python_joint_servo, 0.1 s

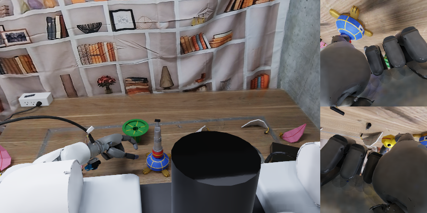R joints -91 -53 -8 -114 -34 -2 -22, 436 -216 76, 43 47 -77, -90 20 -38, 22, tips -31 -156 226, -28 -186 226, -7 -148 128, 12 -151 122, 32 -151 116. L joints 52 57 31 -109 4 7 -12, 496 96 85, -8 -70 -71, 98 6 -18, 43, tips -45 142 233, -45 195 233, -12 147 136, 10 150 133, 29 151 125. Camera -204 71 813, 80 -8 -59, -10 -99 0
right.servo_j([-1.585, -0.921, -0.139, -1.995, -0.590, -0.042, -0.386])
right.gripper.move(0.022)
right.move_thumb(-0.031, -0.156, 0.226)
right.move_index(-0.028, -0.186, 0.226)
right.move_middle(-0.007, -0.148, 0.128)
right.move_ring(0.012, -0.151, 0.122)
right.move_little(0.032, -0.151, 0.116)
left.servo_j([0.913, 0.994, 0.535, -1.903, 0.070, 0.121, -0.208])
left.gripper.move(0.043)
left.move_thumb(-0.045, 0.142, 0.233)
left.move_index(-0.045, 0.195, 0.233)
left.move_middle(-0.012, 0.147, 0.136)
left.move_ring(0.010, 0.150, 0.133)
left.move_little(0.029, 0.151, 0.125)

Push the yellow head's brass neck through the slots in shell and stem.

right.servo_j([-1.482, -0.858, -0.246, -1.891, -0.682, -0.047, -0.436])
right.gripper.move(0.000)
right.move_index(-0.028, -0.185, 0.226)
left.servo_j([0.881, 0.961, 0.595, -1.932, 0.188, 0.227, -0.201])
left.gripper.move(0.046)
left.move_thumb(-0.044, 0.143, 0.232)
left.move_index(-0.044, 0.194, 0.232)
